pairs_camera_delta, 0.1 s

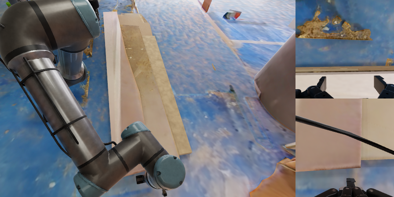R 9 328 626, -14 50 86, 97 -9 22, 0. L -377 -577 1161, 1 60 80, -21 -78 59, 88. Camera 755, 11 -62 -78

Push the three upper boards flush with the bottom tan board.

R: position x=-2 y=+8 z=+13 rotation rx=+0.1 ry=+0.0 rz=+0.0 grip=+1 | L: position x=+0 y=+0 z=+0 grip=-1
